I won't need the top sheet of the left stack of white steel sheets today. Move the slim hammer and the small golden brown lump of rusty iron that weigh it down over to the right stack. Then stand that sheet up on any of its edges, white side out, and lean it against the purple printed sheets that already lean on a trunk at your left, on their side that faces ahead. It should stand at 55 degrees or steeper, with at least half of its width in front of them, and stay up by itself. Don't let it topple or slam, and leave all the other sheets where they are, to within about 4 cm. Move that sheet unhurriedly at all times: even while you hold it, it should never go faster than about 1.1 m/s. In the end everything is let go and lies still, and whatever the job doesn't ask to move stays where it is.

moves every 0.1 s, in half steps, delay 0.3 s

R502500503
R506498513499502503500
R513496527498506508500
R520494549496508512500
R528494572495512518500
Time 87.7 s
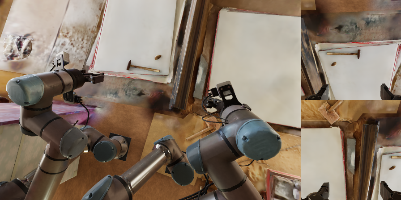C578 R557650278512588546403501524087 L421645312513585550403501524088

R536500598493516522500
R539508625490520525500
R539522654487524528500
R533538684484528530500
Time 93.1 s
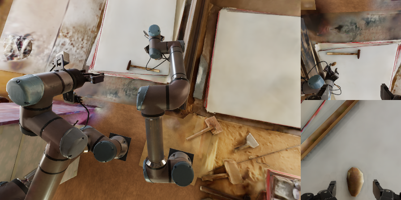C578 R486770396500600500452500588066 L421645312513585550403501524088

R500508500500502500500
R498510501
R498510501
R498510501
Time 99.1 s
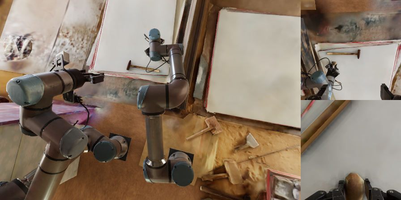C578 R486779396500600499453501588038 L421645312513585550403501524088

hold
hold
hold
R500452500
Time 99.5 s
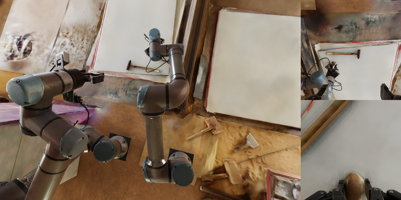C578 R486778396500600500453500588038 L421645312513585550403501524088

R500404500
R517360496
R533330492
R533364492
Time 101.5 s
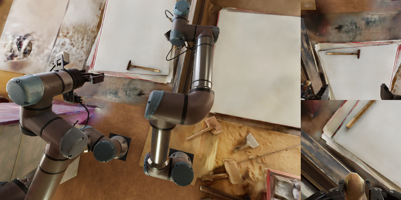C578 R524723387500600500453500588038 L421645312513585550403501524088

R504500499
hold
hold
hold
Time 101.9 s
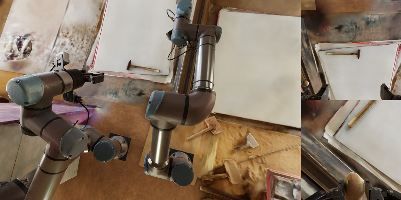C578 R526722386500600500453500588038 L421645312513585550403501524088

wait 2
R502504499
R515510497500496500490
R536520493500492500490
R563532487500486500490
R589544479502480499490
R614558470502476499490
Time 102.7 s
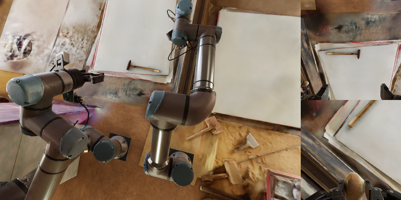C578 R526723386500600499453501588038 L421645312513585550403501524088

R638570459502470499490
R657580447502466499490
R674590433500460500490
R684596419500456500490
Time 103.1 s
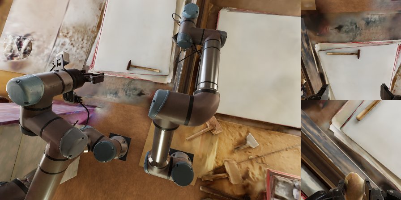C578 R536728384500600500446500584038 L421645312513585550403501524088

R690602403500454500490
R695606388500452500490
R694608372500450500490
R689608358500448500490
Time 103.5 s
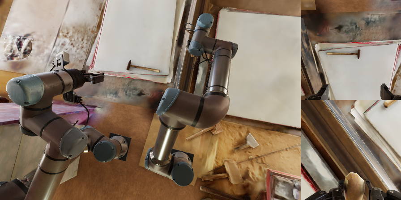C578 R556738376500600500434500575038 L421645312513585550403501524088

R679606346500448500490
R668604337500446500490
R656600330500448500490
R640594327500448500490
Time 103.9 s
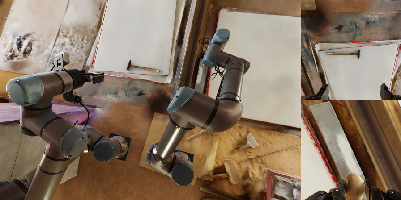C578 R579751362500600500420500560038 L421645312513585550403501524088

R625588326500450500490
R607582329500452500490
R592574334500454500490
R577566344500458500490
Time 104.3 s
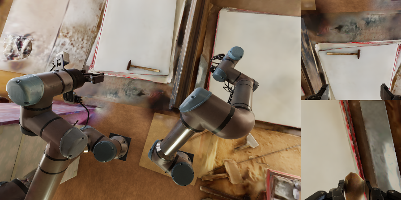C578 R598764342500600499409500541038 L421645312513585550403501524088

R564556357500462500490
R551548373500466500490
R539538393500472500490
R528530415500478500490
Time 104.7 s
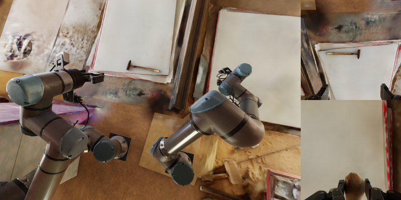C578 R610773322500600499403500523038 L421645312513585550403501524088

R520522439502484499490
R512514461502490499490
R507508478502494499490
R505502489
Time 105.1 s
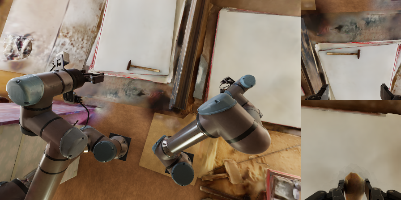C578 R615778308500600499401500510038 L421645312513585550403501524088

R502500496
hold
hold
hold
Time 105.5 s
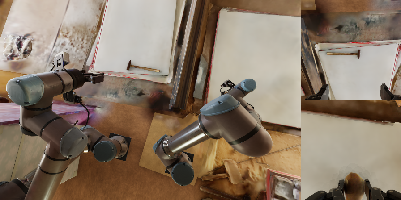C578 R616780305500600500400500507038 L421645312513585550403501524088

hold
R499502503
R499504503
R499506503
R498508501
R498510501
R497512499
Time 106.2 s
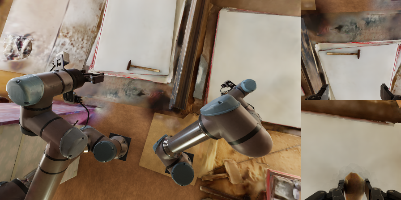C578 R617779304501600500400501507038 L421645312513585550403501524088

R497512499
R498512501
R497514499
R497514499
R497514499
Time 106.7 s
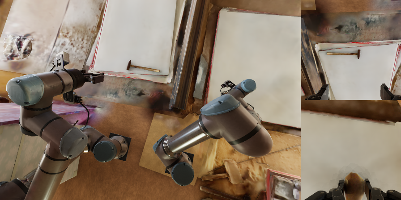C578 R617780305501600500400501507038 L421645312513585550403501524088

R497512499
R497512499
R497512499
R497514499
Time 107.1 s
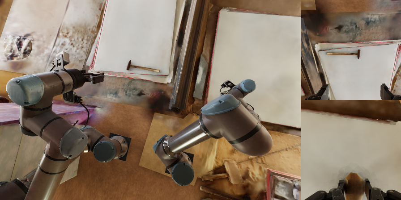C578 R617781305501600500400501507038 L421645312513585550403501524088

R497514499
R497514499
R499514498
R499514498
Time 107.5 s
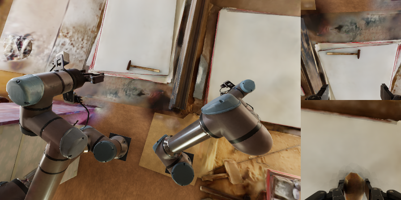C578 R617782305501600500400501507038 L421645312513585550403501524088

R500512500
R500512500
R500512500
R500512500
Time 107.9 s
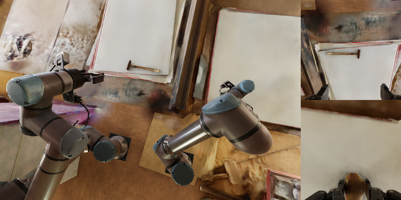C578 R617783305501600500400501507038 L421645312513585550403501524088

R500512500
R497514499
R497514499
R500500500
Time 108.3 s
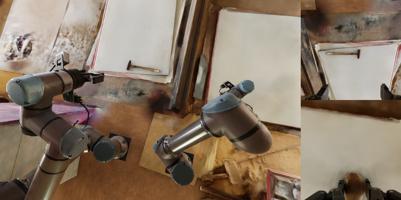C578 R617784305501600500400501507038 L421645312513585550403501524088

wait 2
R499496498
R496494498
R496496498
R499496498500500500523
R499498498500500500523
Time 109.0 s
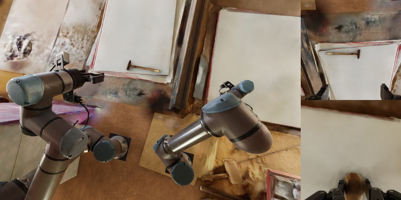C578 R617784305501600500400501507038 L421645312513585550403501524088

R499498498500500500523
R499500498500500500523
R499500498500500500518
hold
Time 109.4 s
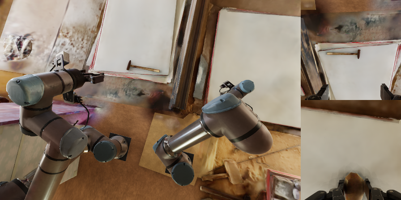C578 R617784305501600500400501507040 L421645312513585550403501524088

hold
hold
hold
hold
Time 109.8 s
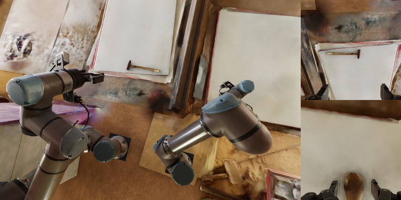C578 R617784305501600500400501507061 L421645312513585550403501524088

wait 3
R501452502
R501402502
R484358508
R469330515
R469362515
R444366527
R423372536
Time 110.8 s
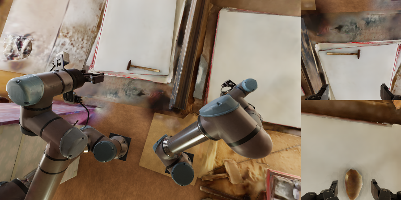C578 R616775305501600500400501507060 L421645312513585550403501524088

R398370548
R378368559
R399400547
R393402549
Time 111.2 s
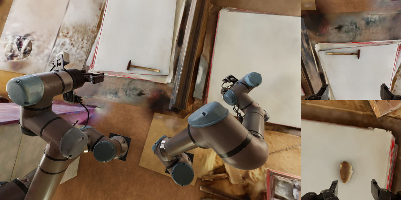C578 R610758307501600500400501507060 L421645312513585550403501524088

R388400552
R375392558
R399412547
R393408552
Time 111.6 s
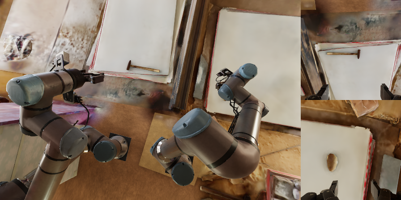C578 R598744313501600500400501507060 L421645312513585550403501524088

R387402553
R374392559
R398412548
R427436534
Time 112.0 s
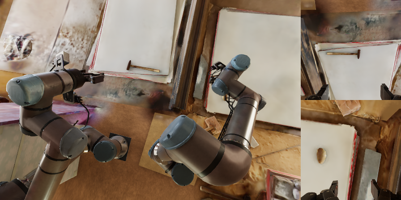C578 R585733320501600500400501507060 L421645312513585550403501524088

R457462519
R478480510
R489490505
R495496503
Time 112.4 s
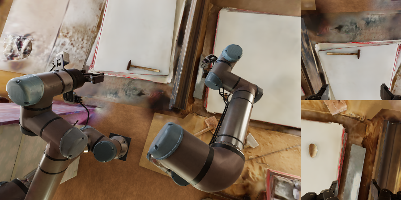C578 R573722325501600500400501507060 L421645312513585550403501524088

hold
hold
R503504498
R503504498
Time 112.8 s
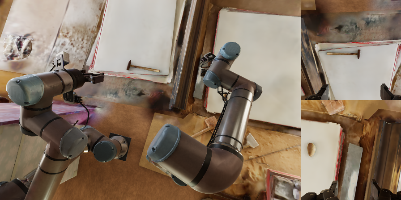C578 R570720326501600500400501507060 L421645312513585550403501524088

R503504498
R503504498
R502504499
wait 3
R490504514500494500500
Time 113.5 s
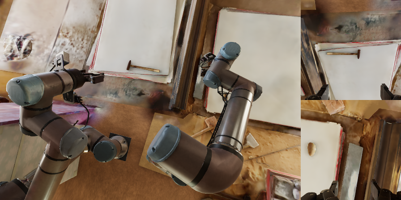C578 R570720326501600500400501507060 L421645312513585550403501524088

R459512554500480500500
R409526613500456500500
R339544678500430500500
R355540658500438500500
R289562692500418500500
R331548643500438500500
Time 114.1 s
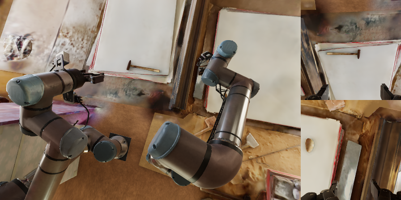C578 R566722332501600500400501500060 L421645312513585550403501524088

R254574672500418500500
R302560628500436500500
R215590649500414500500
R273572609500434500500
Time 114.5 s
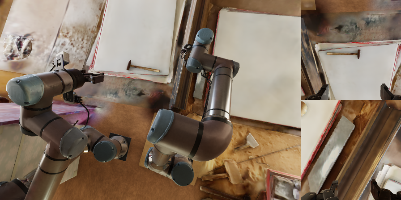C578 R546729353500600500405500470060 L421645312513585550403501524088

R324554578500450500500
R251582580500434500500
R302564559500448500500
R204600563500424500500
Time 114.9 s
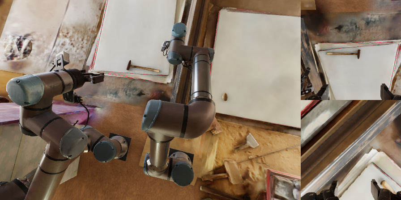C578 R518738369500600500418500443060 L421645312513585550403501524088

R263580544500440500500
R198606532500426500500
R267582517500444500500
R230596501500436500500
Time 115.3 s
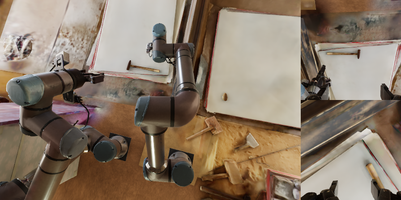C578 R491747378500600500434500425060 L421645312513585550403501524088

R296572496500452500500
R288576484500450500500
R324564480500458500500
R371546482500470500500
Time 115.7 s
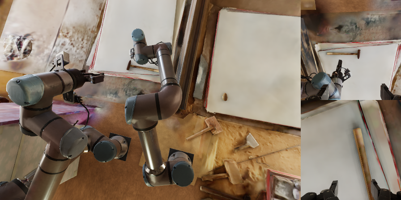C578 R460758381500600500456500410060 L421645312513585550403501524088

R415530487500480500500
R452516493500488500500
R473506496500494500500
R486502497
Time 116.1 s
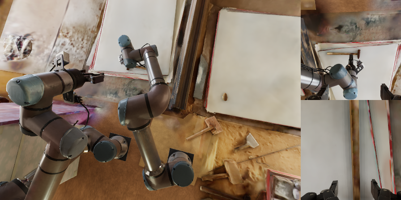C578 R439766379500600500472500404060 L421645312513585550403501524088

R492500498
R494498499
hold
hold
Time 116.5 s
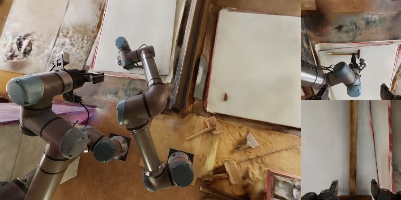C578 R435768378500600500476500403060 L421645312513585550403501524088

hold
hold
hold
R507510503500502500490
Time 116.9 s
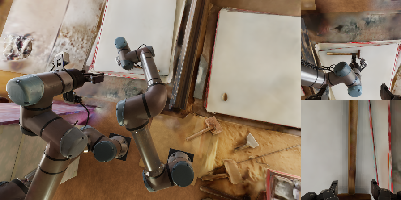C578 R434768378500600500476500403060 L421645312513585550403501524088

R512522504500502500490
R516532506500502500490
R520542506
R519538504
R516542502
R511544502
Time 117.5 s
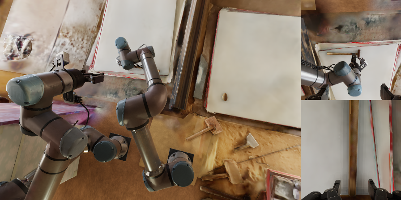C578 R435769378500600500476500403050 L421645312513585550403501524088

R507538500
R504530499500502500460
R504520499500502500460
R504512499500502500460
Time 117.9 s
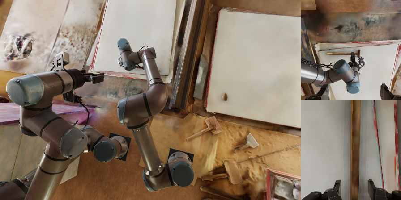C578 R437774379500600500476500403050 L421645312513585550403501524088

R504508499
R503506501500500500464
R503504501500500500478
R503504501500500500483
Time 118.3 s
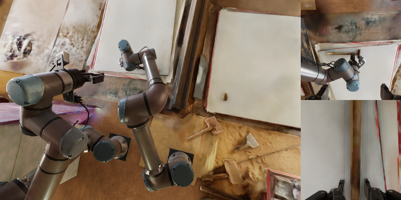C578 R437776379500600500475500403029 L421645312513585550403501524088

R503504501500500500483
R503504501500500500483
R502504499
R502504499
R502504499
R502504499
R502454499
R502406499
R518360495
R533320495
R532350498
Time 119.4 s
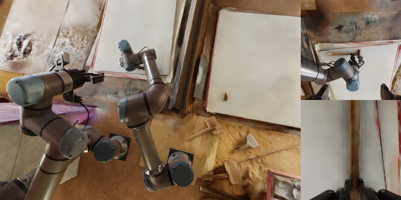C578 R437776379500600500475500403017 L421645312513585550403501524088

R559356488
R581362480
R608362474
R591390478
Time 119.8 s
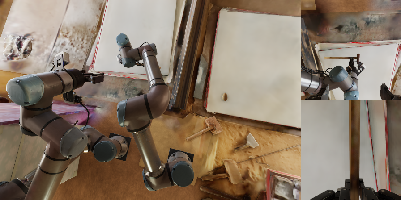C578 R440759378500600500475500403017 L421645312513585550403501524088

R605392474
R616392472
R629384467
R605404474
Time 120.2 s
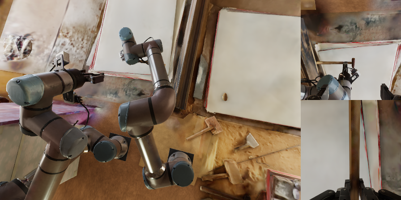C578 R450745376500600500475500403017 L421645312513585550403501524088

R613400471
R619396470
R634384467
R607406473
